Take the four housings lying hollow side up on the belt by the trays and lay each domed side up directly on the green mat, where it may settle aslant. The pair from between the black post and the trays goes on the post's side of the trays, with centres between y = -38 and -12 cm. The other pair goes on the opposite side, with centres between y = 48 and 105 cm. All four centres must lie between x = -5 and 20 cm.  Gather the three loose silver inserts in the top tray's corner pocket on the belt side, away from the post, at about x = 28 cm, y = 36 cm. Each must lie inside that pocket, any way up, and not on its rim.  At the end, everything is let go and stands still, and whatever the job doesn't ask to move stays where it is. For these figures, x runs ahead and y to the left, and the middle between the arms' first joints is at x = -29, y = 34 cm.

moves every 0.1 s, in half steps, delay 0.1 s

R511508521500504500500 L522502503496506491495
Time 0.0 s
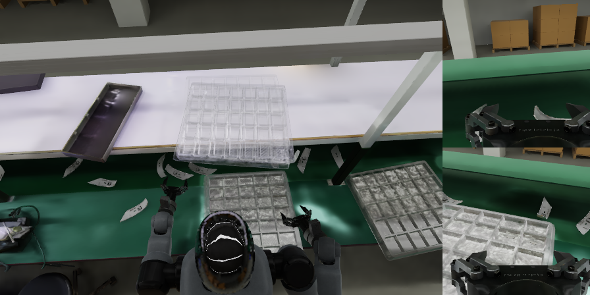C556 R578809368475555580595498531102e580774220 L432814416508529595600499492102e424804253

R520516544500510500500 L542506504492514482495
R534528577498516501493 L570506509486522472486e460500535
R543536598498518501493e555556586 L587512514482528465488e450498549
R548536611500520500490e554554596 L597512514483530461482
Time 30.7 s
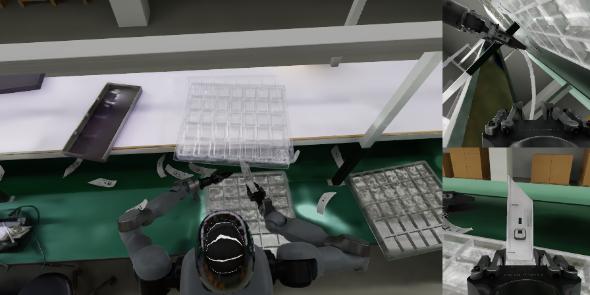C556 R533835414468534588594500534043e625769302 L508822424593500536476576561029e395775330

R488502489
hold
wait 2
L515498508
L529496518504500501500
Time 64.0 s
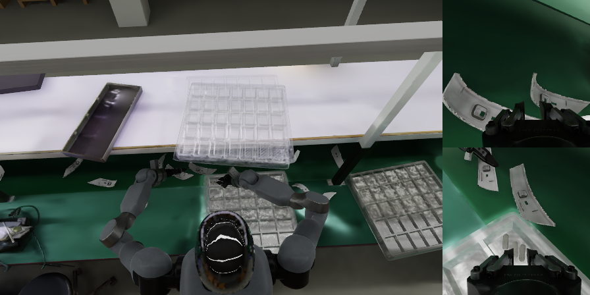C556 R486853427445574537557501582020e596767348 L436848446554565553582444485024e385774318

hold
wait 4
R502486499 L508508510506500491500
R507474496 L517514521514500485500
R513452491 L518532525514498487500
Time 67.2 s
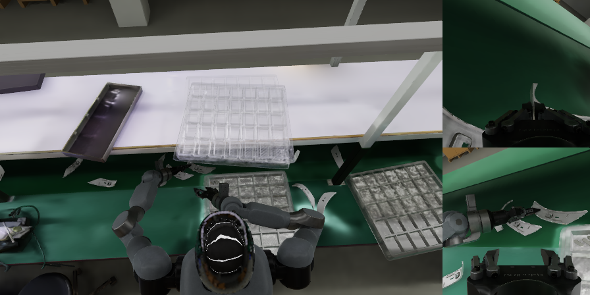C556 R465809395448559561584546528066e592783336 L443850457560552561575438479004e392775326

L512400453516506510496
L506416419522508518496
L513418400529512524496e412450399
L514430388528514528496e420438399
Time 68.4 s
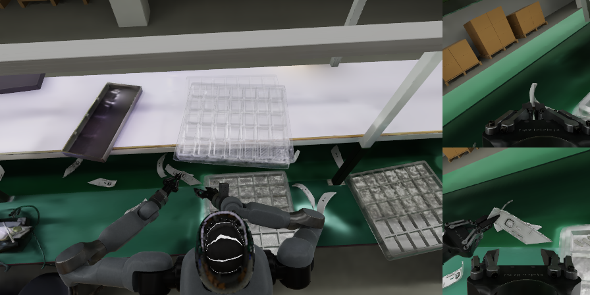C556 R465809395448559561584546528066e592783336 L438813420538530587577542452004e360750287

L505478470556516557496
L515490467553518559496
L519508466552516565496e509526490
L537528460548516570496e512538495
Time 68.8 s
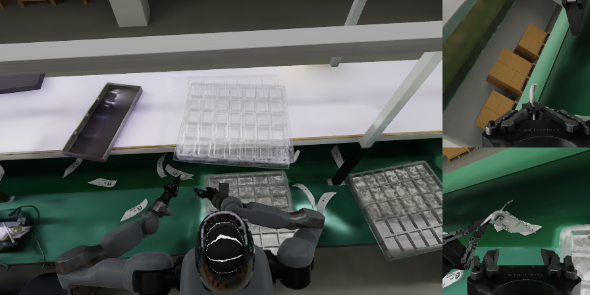C556 R465809395448559561584546528066e592783336 L440808413541509591539588473004e360750286

L543538459548516572496
L548540456547518574496
L548546456545518575496
R489512512 L547540460545518573496
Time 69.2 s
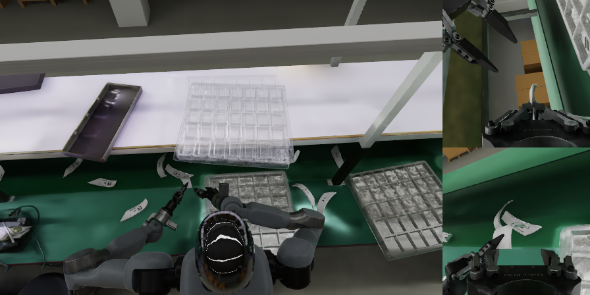C556 R465809395448559561584546528066e592783336 L450815404551501586483598509004e363757286

R480524524 L547540462546518571496
R474530529 L536534470536512554496e509522498
R474530529 L526524480525508539496e509520490
R483518516 L510512492512502519496
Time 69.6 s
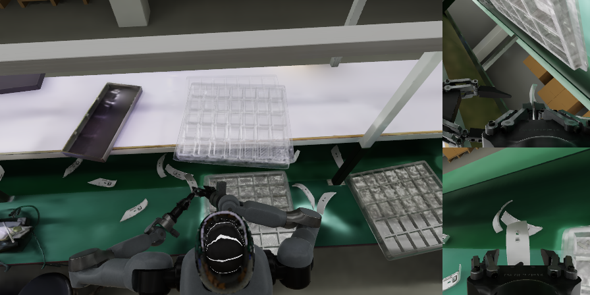C556 R461813400448559561584546528066e589784337 L459823396561502579444573541004e364760287

R494508507 L499500504
L499500504
hold
hold
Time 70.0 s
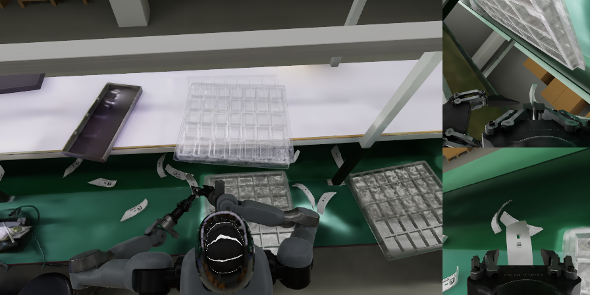C556 R460815401448560561585546528066e588785337 L460824395561503579441568543004e365761286

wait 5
R494508509
R487514519500498502500
R482522529498498501500
R479528536498498501500
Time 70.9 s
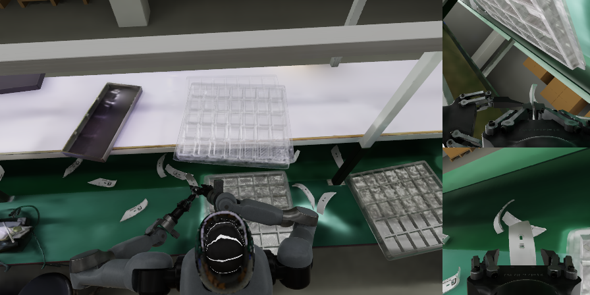C556 R457816403446559560584547529066e586785338 L460824395561503579441568543004e365761286

R477526535
R482528532
R486522521
R490516514
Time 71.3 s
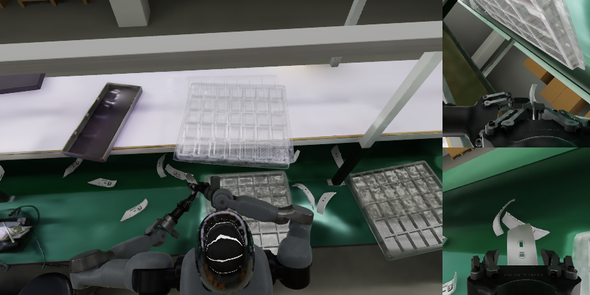C556 R453822410445559559583548529066e582785340 L460824395561503579441568543004e365761286

R496508509500500500466
R497504505500500500466
R501502502500500500476
R500500500500500500485
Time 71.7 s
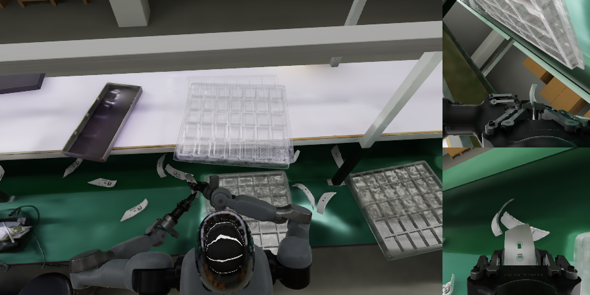C556 R452823411445559559583548529048e580785341 L459824396560503580441568542004e365761286

R500498500500500500485e495506495
R500498500500500500485
hold
hold
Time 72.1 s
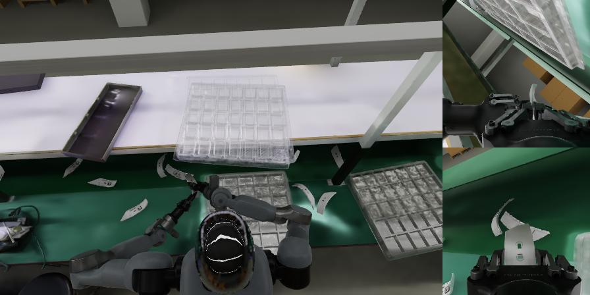C556 R452823411445560559583548529048e580786340 L459824396561503580441568542004e365761286

L500498498500502500520
L499498496500502500520
L496498493500500500516
L492500492500500500505e501504480
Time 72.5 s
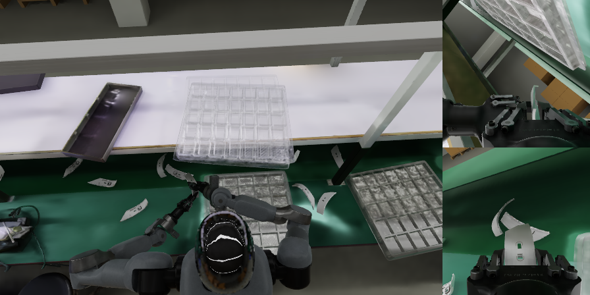C556 R452823411445559559583548529048e580786340 L460823395561503579441568543020e365761286

L482500481e497498470
L474498473
L457498465495496495500
L448498460491496487500
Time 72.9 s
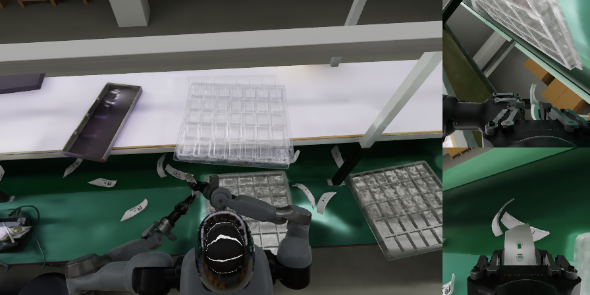C556 R452823411445559559583548529048e580786340 L456823390561503579442569542023e364759281

R492508490513486491490 L436502484473492466500e489474468
R485514478525472484490 L427504511459486448500e492482473
R477528459540454471490 L420500531454482439500
R473532452553440462490 L418504537447480433500
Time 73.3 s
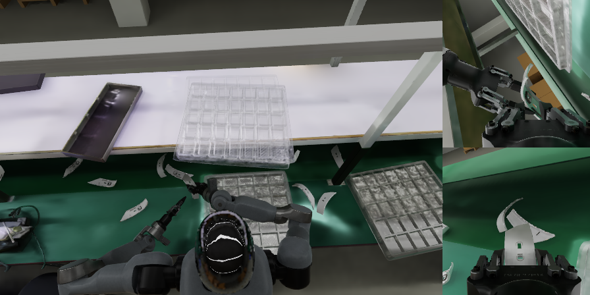C556 R449824408441556559581535547048e581783342 L442824389556504583465592519023e361753277

R469538443556434458490 L417502541445480431500
R472540448558432457490e501448546 L420502540447482431500
R475548450555436460490e489450545 L419504542447482433500
R476550457551442463490 L419504542447482433500
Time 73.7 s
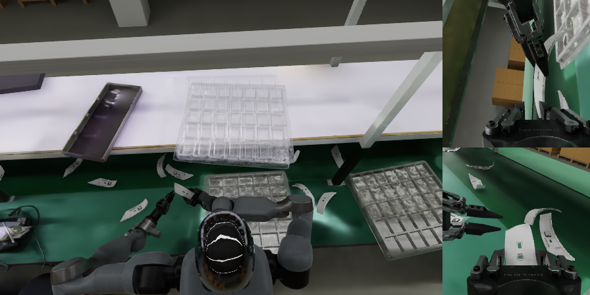C556 R441830396430551550550485585048e582774350 L426825396548513587518595476023e359747276

R483564469535460474490 L419500542449482433500
R489574485520478485490 L419502542448482435500
R502582492506490491490 L433500535461486451500
R502574499 L450496527474490465500
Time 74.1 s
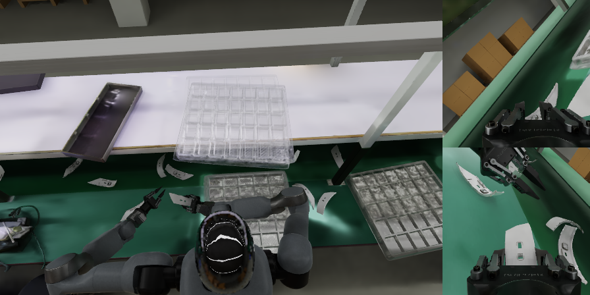C556 R437842390426551543523459588048e577769356 L411826404546524586564559450023e358742278

R505552503e493532480 L472500512486494482500
R504534501e499528481 L486498505
R503518503500502500521 L496500501
R503512505500502500521
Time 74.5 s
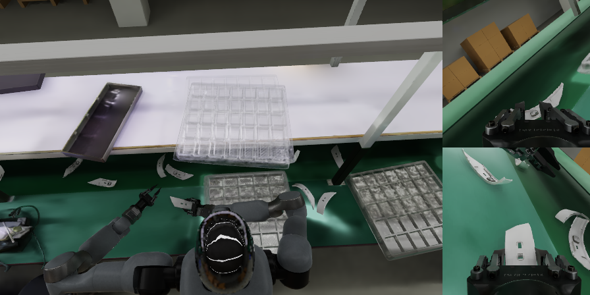C556 R437851390426552543522459588049e576774353 L407825407546526585572546448023e358741278

R501506502500500500516 Le502506492
R501502502500500500505 Le502506492
hold
hold
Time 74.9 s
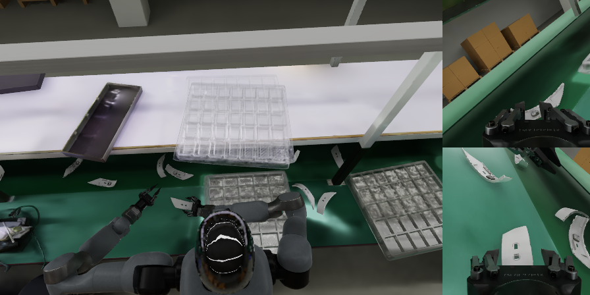C556 R437852390426552543522459588067e575775353 L406825407545526585572546448023e358742277

hold
hold
hold
hold
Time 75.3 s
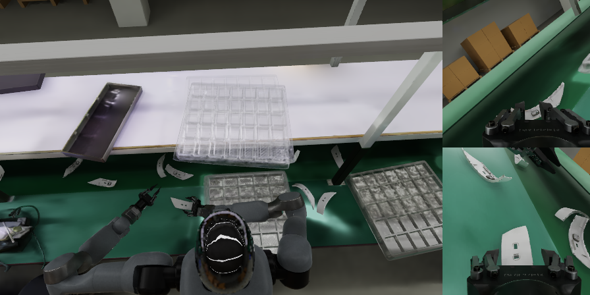C556 R437852390426552543522459588067e575774353 L406825407545526585572546448023e358742277

hold
R509492496
R517482492
R524456487
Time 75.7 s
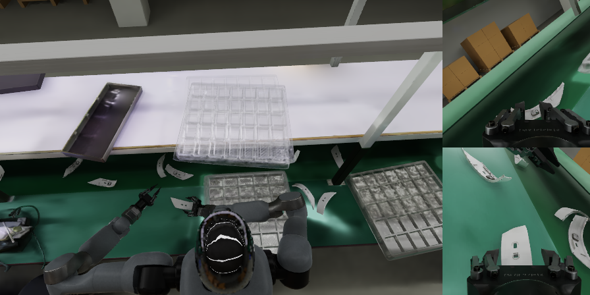C556 R438851390426552543522459588067e577774353 L406825407545526585572546448023e358742277

R527434484498500500500
R527410492490510506500
R527396499482518514500
R534402511466536527500e559520453 L498508518488492491500
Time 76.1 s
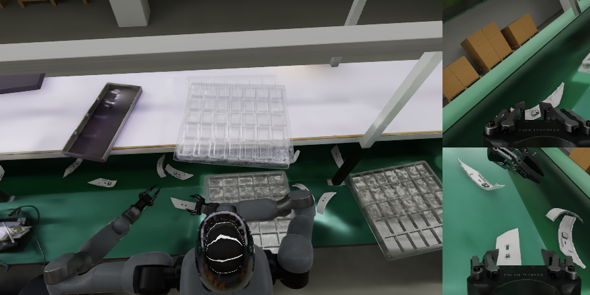C556 R444838388428553544528465589067e585770352 L406825407545526585572546448023e358743277

R546412524452550535500e556540434 L495516536474486481500
R552424523444558542500 L495518563459478465500
R554422532442562543500 L488526581447468456500
R550424529442560543500 L488528590442466452500
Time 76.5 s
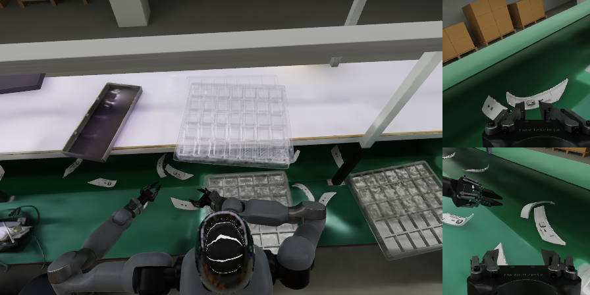C556 R455822393432553551564508577067e595776341 L405832415540540582585517450023e360748281

R549422533447558540500 L485526591442466452500
R539440524459544531500 L478526594444466453500e547580584
R529452518471532524500 L477528593444464453500e558570607
R513476507484518513500 L475522574454470464495
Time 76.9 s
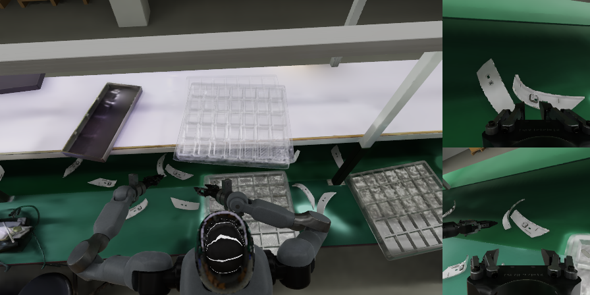C556 R465810399438556555579548538067e597783332 L404839433540561568591466476023e367762294

R501488502497504505500 L473518557467478475495
R497498495 L479514528483488487500
L490506508497496497500e500492515
L494502500e494488500
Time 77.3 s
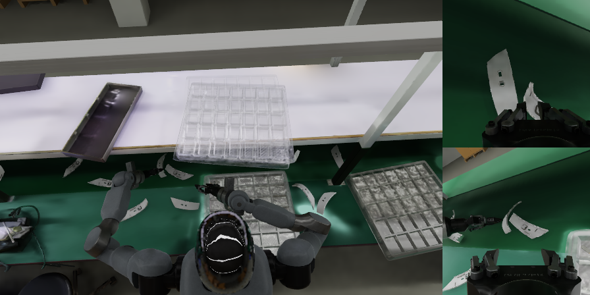C556 R465808400439556556578553533067e597784330 L401842442543567560586449496019e375768309

L496500501
L498496501
L498498501
hold
